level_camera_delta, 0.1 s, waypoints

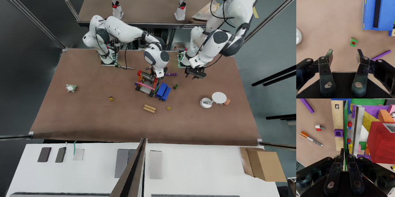R 32 819 519, -22 95 20, -42 9 -90, 4. L 351 688 418, -2 100 -5, -90 0 44, 49. Camera 1053, 0 95 31, 100 0 0

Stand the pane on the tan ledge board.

R499500501500500500496 L500500500500500500501
